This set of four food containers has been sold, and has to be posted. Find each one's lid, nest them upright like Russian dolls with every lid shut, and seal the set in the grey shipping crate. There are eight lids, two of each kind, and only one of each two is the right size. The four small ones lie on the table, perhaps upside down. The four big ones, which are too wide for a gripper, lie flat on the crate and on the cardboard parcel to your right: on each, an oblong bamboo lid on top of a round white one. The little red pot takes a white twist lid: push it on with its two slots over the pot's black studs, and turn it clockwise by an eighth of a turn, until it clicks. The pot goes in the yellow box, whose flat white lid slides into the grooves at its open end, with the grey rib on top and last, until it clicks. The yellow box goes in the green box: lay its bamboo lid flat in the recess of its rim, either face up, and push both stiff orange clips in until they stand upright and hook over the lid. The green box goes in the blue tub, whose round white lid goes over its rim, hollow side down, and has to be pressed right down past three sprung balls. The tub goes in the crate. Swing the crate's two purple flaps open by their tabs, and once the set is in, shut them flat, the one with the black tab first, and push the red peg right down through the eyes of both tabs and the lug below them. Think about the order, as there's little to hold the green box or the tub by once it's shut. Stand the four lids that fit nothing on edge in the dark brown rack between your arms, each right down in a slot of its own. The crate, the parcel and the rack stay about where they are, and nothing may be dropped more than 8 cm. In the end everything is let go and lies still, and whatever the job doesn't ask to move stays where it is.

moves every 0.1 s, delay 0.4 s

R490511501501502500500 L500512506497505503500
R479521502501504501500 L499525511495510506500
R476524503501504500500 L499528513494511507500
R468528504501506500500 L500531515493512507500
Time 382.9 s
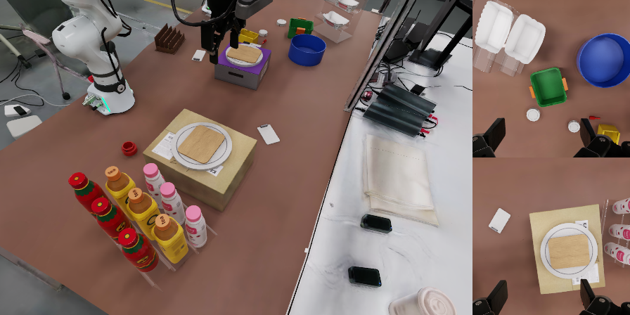C554 R497595396503600499445501416086e398549460 L624603642500600506456506411085e521549695

R462529507501507500500 L499531515492513507500
R458531508501508499500 L498532514491514507500
R466522508501506499500 L498523509493510505500
R465523509501507499500 L498523510492510504500
R465525509501508499500 L498525510491511504500
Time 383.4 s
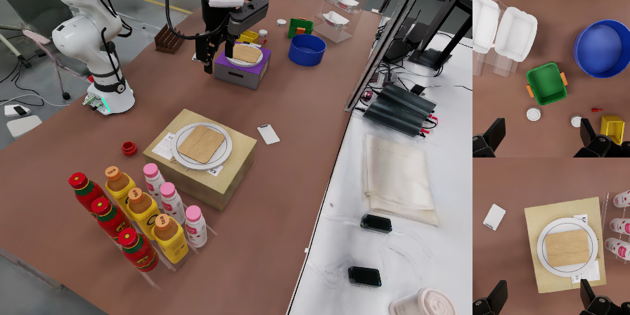C554 R492602396501600500443501418086e395547462 L624611646492600503446498416085e522549696

R462530508501509499500 L497529512490513505500
R469524507501507499500 L498522510492510504500
R468524507501507499495 L497523511491510504500
R467525508501508499495 L497524510490510504500
R464529508502510499500 L496528512488512504500
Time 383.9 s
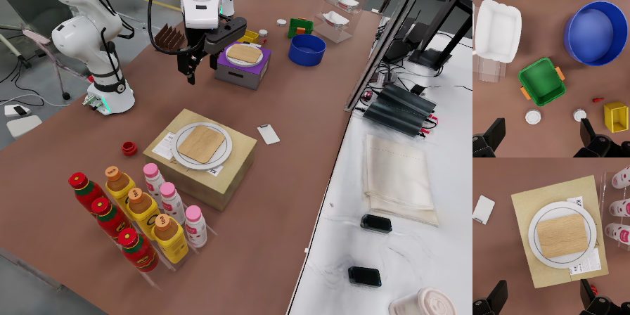C554 R481613397499600503438502422086e387545466 L623622651484599496434486426085e523549698

R470522507501508499500 L497522510491509503500
R469523508502509499500 L497524511490509503500
R468524508502510499500 L496525511488509502500
R465528508502511499500 L494528513486511502500
R472521507501509498500 L496521511489508501500
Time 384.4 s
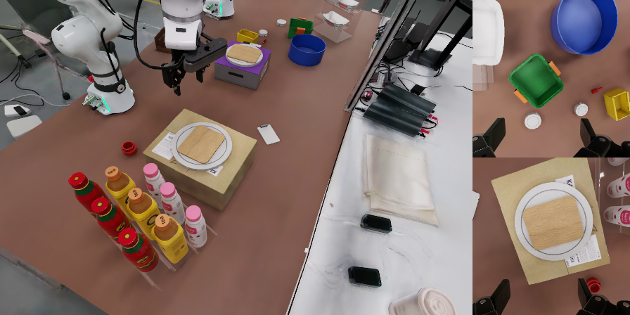C554 R470624398498600505432502427081e380544469 L622632656476596488426474438085e525549700

R471522508502510498500 L494522512489507501500
R470524509502511498500 L494523511488508500500
R466528510502513499500 L492526513486509500500
R474521509502510498500 L494521510489507500500
R473521509502511498500 L493522512488506499500
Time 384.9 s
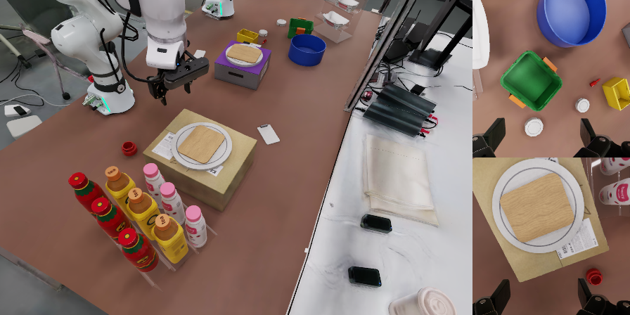C554 R460634399496600509425503434081e376544471 L620641661470593479421464451085e527550702

R472522509502512498500 L493522511486507498500
R468527510503514499500 L491525513484508498500
R475520509503511498500 L493520511488506498500
R474521509503512498500 L493521512488505497500
R474522509503514498500 L492522512486505496500
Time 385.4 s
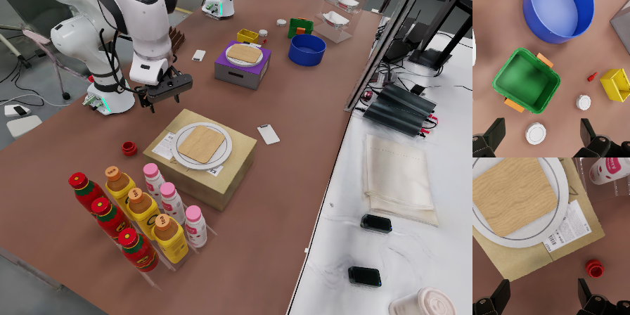C554 R450644400495599512418503443081e372543473 L617650666467589470417457465085e528550705

R470526510503516499500 L489525513484506495500
R477520510503513498500 L491519511488504496500
R477521510503513498500 L491520512488504495500
R476522510503515498500 L490520512486504494500
R472526510504517498500 L488523513484504493500
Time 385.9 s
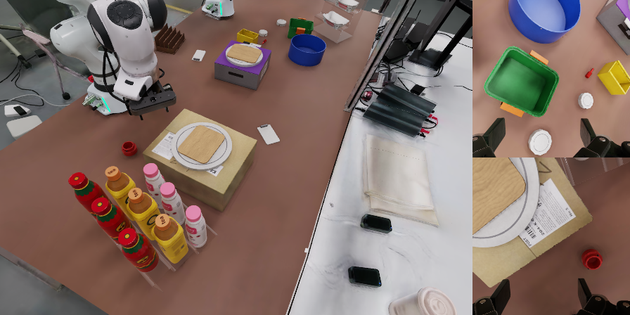C554 R439654401494598517411503454081e370543474 L614658671465584458414454480085e529550707

R479519509503513498500 L491519512488503494500
R478521509503514498500 L489520513488502493500
R477523508504516499500 L489521512487502491500
R474528508504518499500 L486523514486502490500
R471532508505520500500 L482526517486502489500
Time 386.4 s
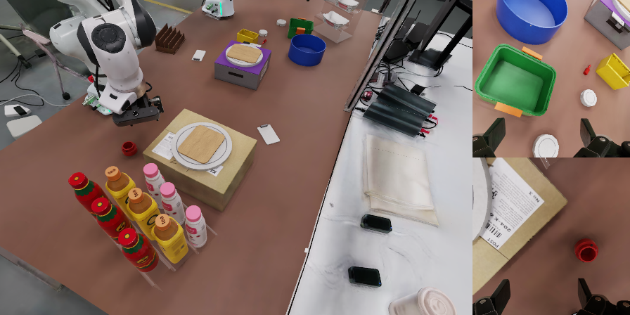C554 R428665403495597522405502467081e369544473 L609667677466578447410456493085e530551710

R470535507505520500500 L480527518486501487500
R471534506506520501500 L481526517486500487500
R472534505506520501500 L478526517487499485500
R474532504505519501500 L478525517488499485500
R478529503504517501500 L478523516489498485500
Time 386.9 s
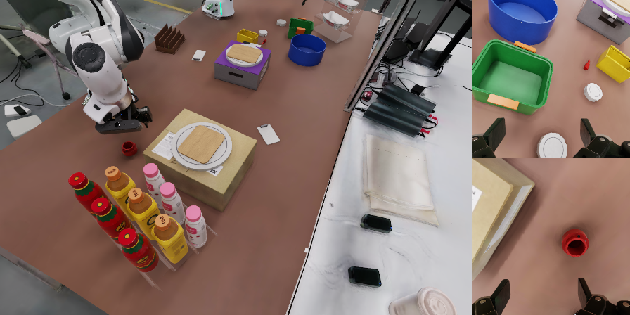C554 R417674405498596527401502485081e369544472 L604675682471571435406466504085e531551714

R486520503503513501500 L484516511493498489500
R494512502502509500500 L487513508494498491500
R501505501501506499500 L490510506496499491500
R504501501500505499500 L492510505496499492500
R504500500500504498500 L492509506496498493500
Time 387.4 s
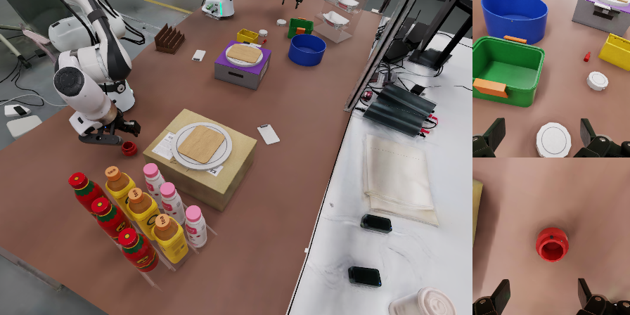C554 R406686407501594533400500504081e372544467 L596685689483563424402483508085e531552718

R504500500499504498500 L493508506497498494500
R502500500499503499500 L493508506497498494500
L494508505498498494500
L494507504498498494500
L494507504498498495500
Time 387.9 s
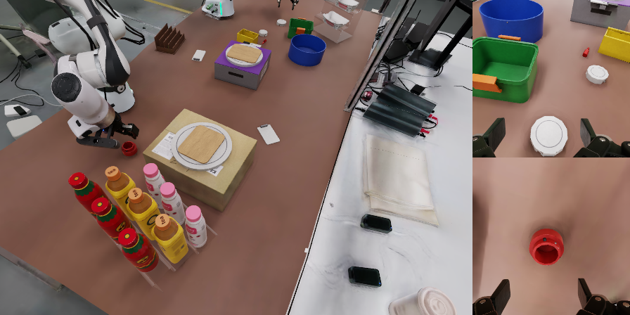C554 R405688407502594535400499509081e373544465 L592689692489560421401492508085e531552720

L496505503498499496500
L498503502499499497500
R501498501
R501498501
R501498501
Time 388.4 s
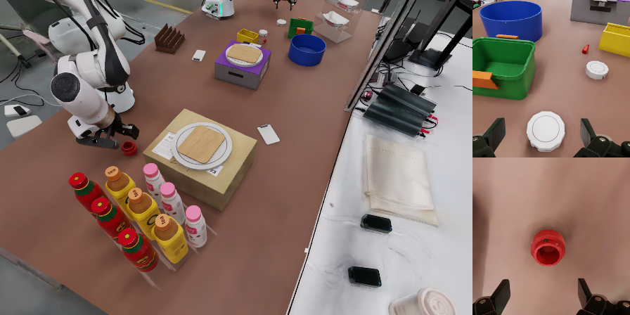C554 R405689407503594534401499511081e373544465 L590692693493558419400498508085e532553722

R501498501
R501498501
hold
hold
hold
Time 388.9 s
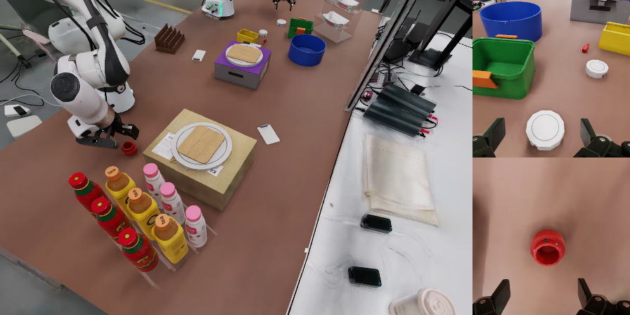C554 R405689407503594534401499511081e373544465 L590692693493557418400499507085e532553722

hold
hold
hold
R499512499 L500511495
R498524498 L500523489
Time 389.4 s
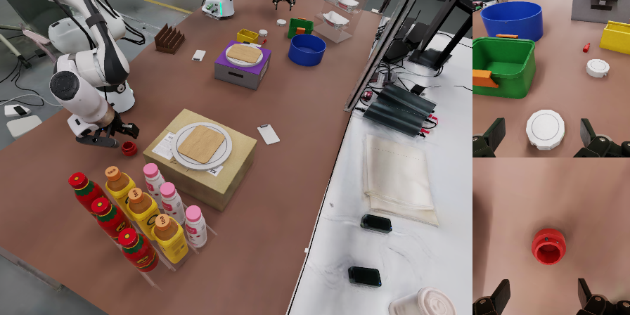C554 R405688407504594534401500511081e372544466 L589692694494557418400500507085e532553722

R498523498 L499523489
R496531497 L499529486
R496533495502498500500 L500529486
R496531495502497500500 L502525488
R496530495502496501500 L503523489
R497528495502496501500 L505520490e515513507
R499524494501496500500 L506517491e513512509
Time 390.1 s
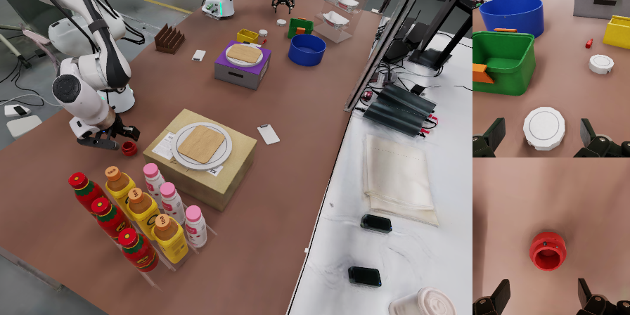C554 R405693408505594533401500514081e374544464 L589698692496557418400501505085e535555722

R501522494501496500500 L506514491
R501519493501496500500 L506512494
R502518493501496500500 L506511495
R502515493501496500500 L506509496
R503516493501496500500 L506507496
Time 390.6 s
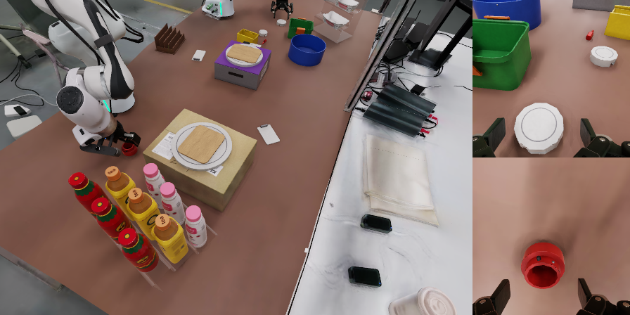C554 R404700408505594534401500514081e380546457 L588705689495558419400500506085e540559723

R503516493501496501500 L506505496e504506512
R503515493500495501500 L506504497e503505513
R503513494500495501500 L505503498
R503511494501495500500 L501502500
R503510494501496500500 L499502501500501502460
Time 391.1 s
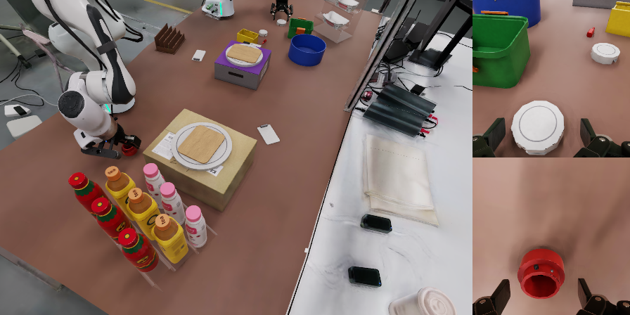C554 R403704408505594534401500515081e382547454 L588707688495558419400500506085e542560725

R502509494501496500500 L497501500501501501460
R502509494501496500500 L497499500501501501460
R502508495501497500500 L498498500501501501460
R501507497 L498498501501500501460
R500505498 L499498501500499501460
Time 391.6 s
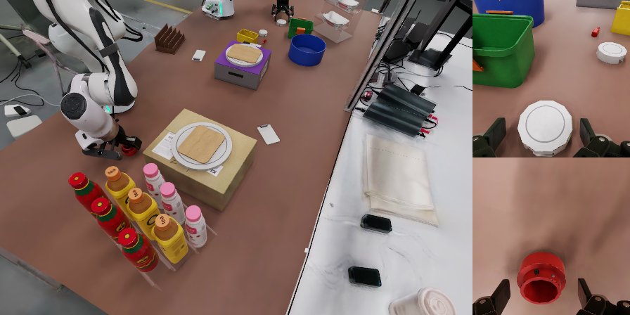C554 R404705408505594534401500514081e384547452 L590708687496557418400501505077e542562728

L499498501500499501460
L499498501
R500497501
R501497501
R501497501
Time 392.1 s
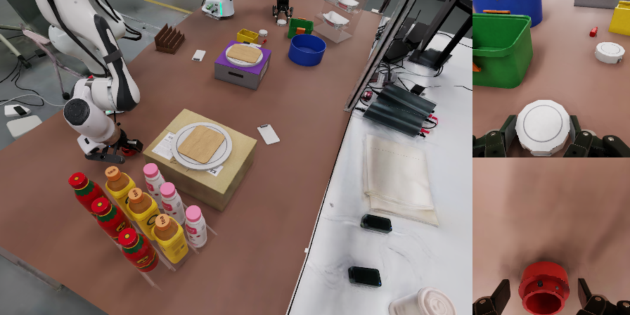C554 R404708406503594535401499511081e387549449 L590708687495557418400500506062e543562728

R501497501499500499460
R500497501499500499460
R500497502500500499460
R500496503500500500460
R500497503500500500460
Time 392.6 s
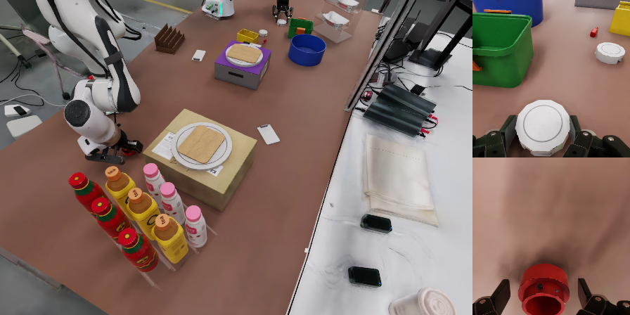C554 R404708406503594535401499511081e388549449 L590708687495557418400500506062e543562728

R500497503500500500460
R499498504500500500460
R499498504
R499499503
hold
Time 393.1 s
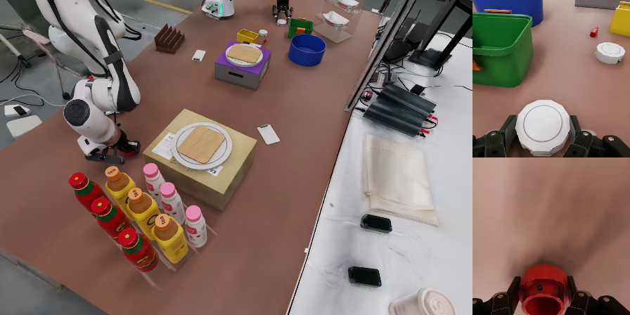C554 R404708406504594534401500511057e387549449 L590708687495557418400499506062e542562728

hold
hold
R498501499
R498501499
R499501499
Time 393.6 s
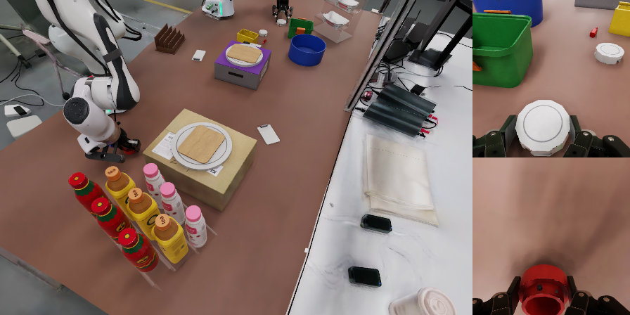C554 R404707407504594534401501511057e386548450 L589708687495557418400500506062e542561728

R499501499
R499501499
R499501499
R499501499
R499501499
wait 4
R500484499 L500484499
R500468499 L500468499
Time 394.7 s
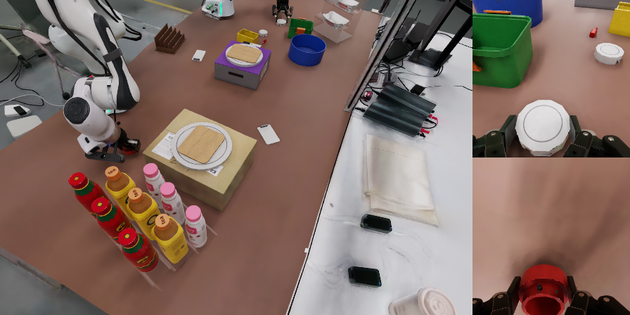C554 R404707407504594534401500510057e386548450 L589708687495557418400500506062e542561728

R502450500 L494457497502498505490
R506437502 L487452496505496511490
R514442513500500496490 L481462494506494515490
R521452525500499496490 L478475491507493516490
R523466532500497497490 L478487491506494515490
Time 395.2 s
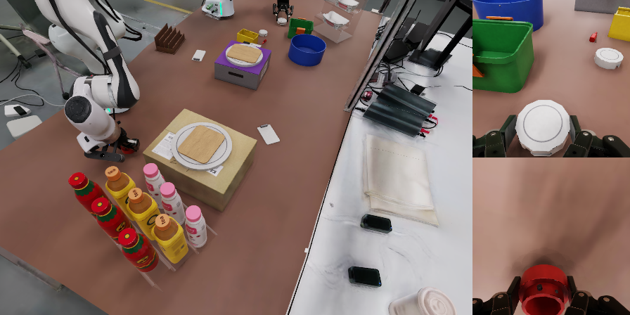C554 R403705407501594534401497510057e384548452 L590704687495556418400499506062e540559727

R527479540500496498490 L479495492506494515490
R530486543500495499490 L481500493506494515490
R531489544501495499490 L484501494506494515490
R524491535501497499490 L489501497506496511490
R525490534501497498490 L489501497506496511490
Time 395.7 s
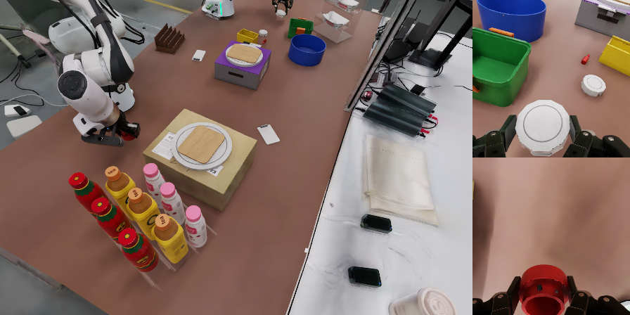C554 R409688411502594534400499509057e372544467 L584692684490559420402481497062e528551721

R528489536501497497490 L489500497506495512490
R532488541502497497490 L487500495507495513490
R528489536502498497490 L490500496506496510490
R529489538502499497490 L489499496506496510490
R531488540502499496490 L488499495506495511490
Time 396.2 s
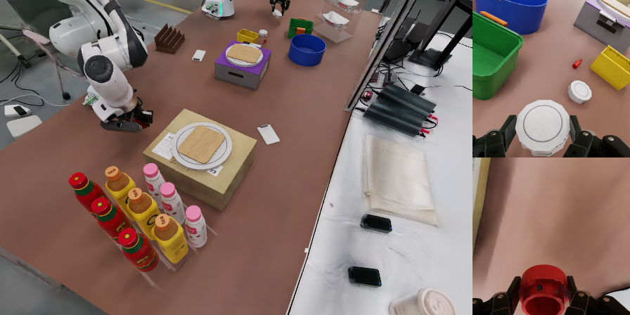C554 R417686422498594533400497502057e368544474 L578692681485561422408463490062e526549719

R534487544503498496490 L486499495507495513490
R528489537503498496490 L489499495506496510490
R528488537503498497490 L488498494506496510490
R529488539503498497490 L486498493506496511490
R533488544503498497490 L484497492507495513490
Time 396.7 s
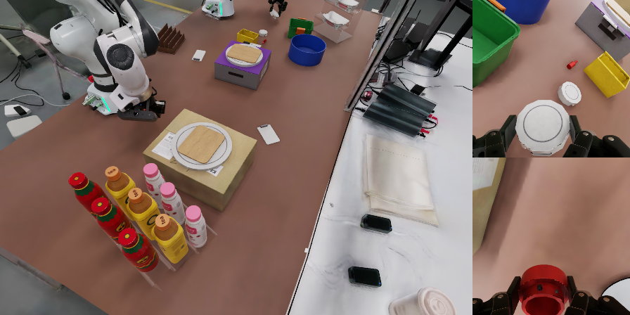C554 R428684435496594532400497497057e366544477 L572692679479562424417448480062e524548717

R527489537503498497490 L487497493506497509490
R528488537503498497490 L486497492506497510490
R530488538503498497490 L484496491506497511490
R534487541503498497490 L482496490507496513490
R530487534502498497490 L486496492506497510490
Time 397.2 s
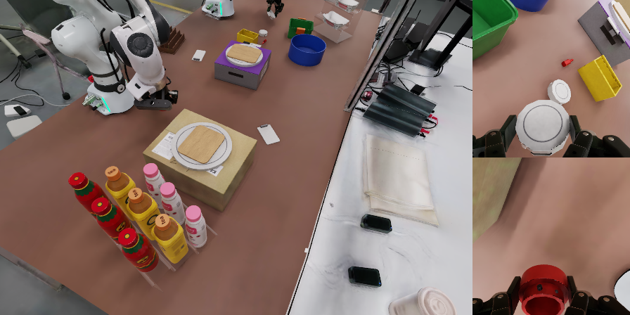C554 R437682447494594532400497492057e365544479 L567692676474563427427437472062e522547715

R532487535502498497490 L484496491506497510490
R534487537503498497490 L482496490507497511490
R538487541503498497490 L478496488508496512490
R532489534503498497490 L483496490507498509490
R533491535503498498490 L480495489508498509490
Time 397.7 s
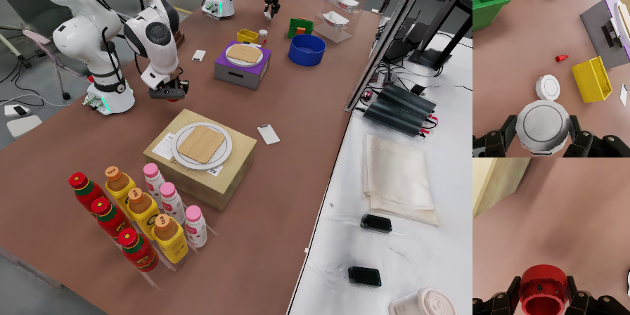C554 R444680457493595532401497488057e365544480 L562692674469563429438430465062e520546714

R535492536504498498490 L478495488509498510490
R539493540504498499490 L473495486510498511490
R534495534504498499490 L479495489508499508490
R535496536504498499490 L476495488509500508490
R537496538505498499490 L473495487510499508490
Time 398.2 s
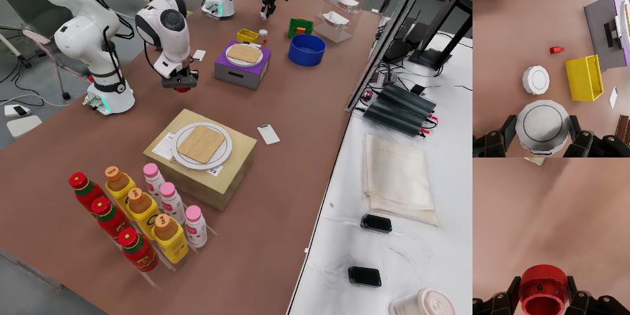C554 R453677468493595531401498484057e366544481 L554691670463563432451425456062e517545712

R540495542505497499490 L468494484512499510490
R534496536505498500490 L475495487510500507490
R535496538505498500490 L473494485511500506490
R536496540505498500490 L470494484511500506490
R540495544505497500490 L465494481513500507490
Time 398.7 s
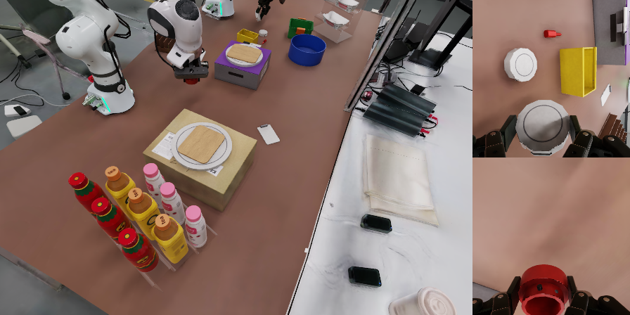C554 R462674479493595530402499480057e370544480 L544690665456564437463423447062e512544709

R534496538505498499490 L473495484510500505490
R535496540505498500490 L472494482510499504490
R536496541505498500490 L470493479511498504490
R539495545505497500490 L465493475512498505490
R533497538505498500490 L472493479509499503490
